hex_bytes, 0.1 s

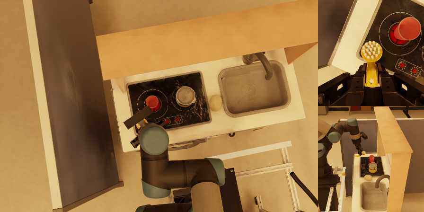R -38 1272 88, -9 99 14, 82 0 57, 17. Camera 1415, 0 99 14, 100 0 0

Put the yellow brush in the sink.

8038237D0800800800FFD
